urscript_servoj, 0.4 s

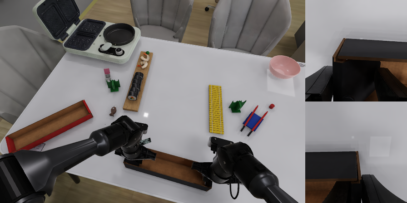R joints 27 98 -61 -2 55 32, 278 -154 40, 0 0 -100, -5 -100 0, 8. L joints -32 106 -68 -2 55 -29, 285 110 43, 0 0 -100, -5 -100 0, 39. Camera 105 -3 695, 54 12 -83, 22 -97 0
servoj([0.4685, 1.7166, -1.0682, -0.0382, 0.9665, 0.5544]) # right
rq_move(230) # right
servoj([-0.5655, 1.8498, -1.1933, -0.0337, 0.9583, -0.5094]) # left
rq_move(135) # left

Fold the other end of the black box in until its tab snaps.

servoj([0.4732, 1.7179, -1.0691, -0.0324, 0.9613, 0.5588]) # right
rq_move(255) # right
servoj([-0.5499, 1.8435, -1.1827, -0.0310, 0.9522, -0.4932]) # left
rq_move(149) # left
